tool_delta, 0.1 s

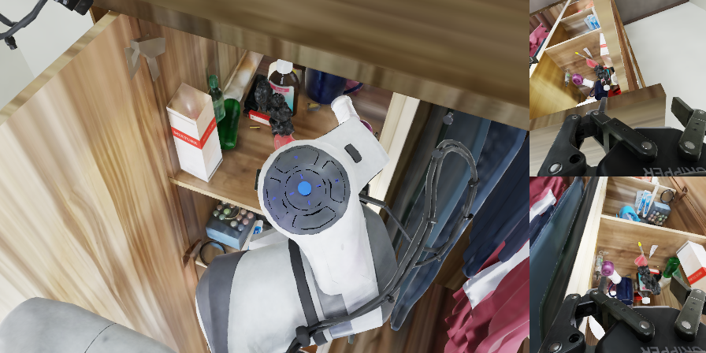R 69 607 404, 12 82 55, -98 2 18, 88. L -234 352 507, 24 86 44, -76 -11 64, 88. Camera 835, 0 82 57, 100 0 0

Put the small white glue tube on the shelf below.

R493533522498500503500 L493454505503496505500
